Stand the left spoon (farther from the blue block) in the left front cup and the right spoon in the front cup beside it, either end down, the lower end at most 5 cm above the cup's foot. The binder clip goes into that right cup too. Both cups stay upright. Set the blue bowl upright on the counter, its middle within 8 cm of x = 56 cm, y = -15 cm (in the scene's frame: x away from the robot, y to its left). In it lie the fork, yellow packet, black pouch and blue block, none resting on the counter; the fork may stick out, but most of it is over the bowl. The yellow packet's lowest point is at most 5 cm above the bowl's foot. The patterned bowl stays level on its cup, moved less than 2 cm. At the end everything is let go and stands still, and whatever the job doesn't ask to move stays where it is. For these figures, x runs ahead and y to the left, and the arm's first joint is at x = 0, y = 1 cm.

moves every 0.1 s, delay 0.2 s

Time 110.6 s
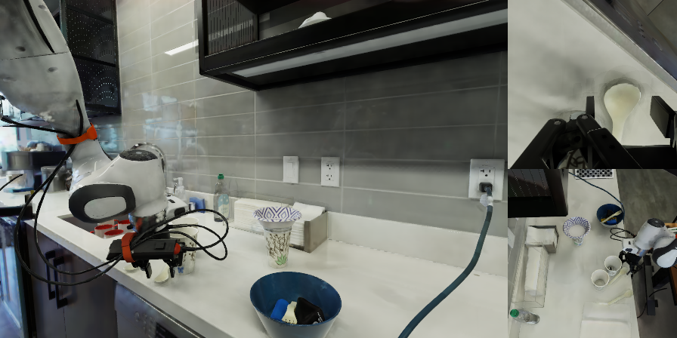C505 R438587410497594534400500494058e407446318

R501506502500499500491
R500505502500499500491
R501504502500499500460
R501504502500500500460
R500504501500500500460
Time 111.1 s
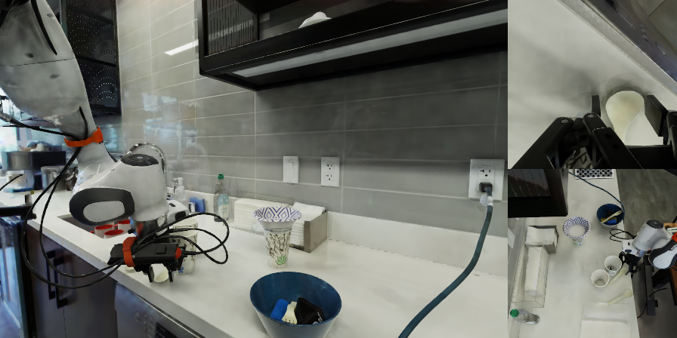C505 R438589410497594534400500493048e407446321

R498506500499500500464
R495497499499500500464
R492488498499500501464
R487478495
R483469491
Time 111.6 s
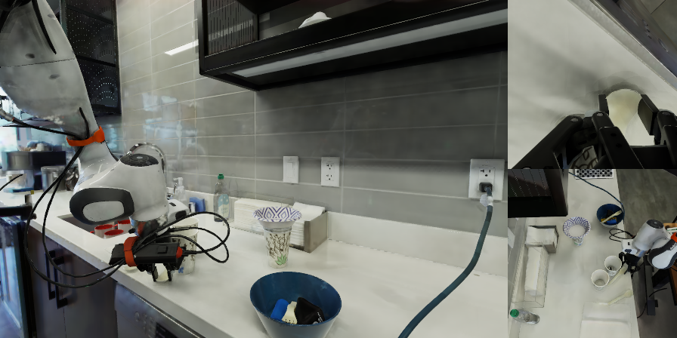C505 R439589411498594535400501492036e407446321

R481466487
R481465484
R485474483
R490484484
R494492486
